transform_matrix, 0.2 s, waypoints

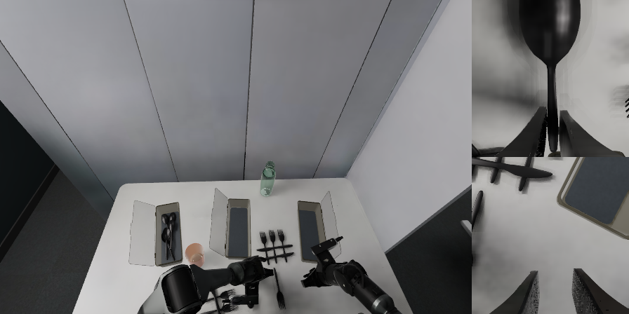R 170 -261 125, 30 5 -95, 29 -96 5, 26. L 197 -33 30, 19 0 -98, -3 100 -1, 7. Camera -62 36 976, 68 -4 -73, -5 -100 1
right matrix: 0.907 0.291 0.304 0.170 0.291 -0.956 0.045 -0.261 0.303 0.047 -0.952 0.125; gripper: 0.026
left matrix: -0.982 -0.031 0.185 0.197 -0.032 0.999 -0.004 -0.033 -0.185 -0.010 -0.983 0.030; gripper: 0.007

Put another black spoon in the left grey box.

right matrix: 0.907 0.292 0.304 0.170 0.293 -0.955 0.044 -0.262 0.303 0.049 -0.952 0.125; gripper: 0.027
left matrix: -0.984 -0.029 0.177 0.195 -0.029 1.000 0.003 -0.017 -0.177 -0.002 -0.984 0.069; gripper: 0.000
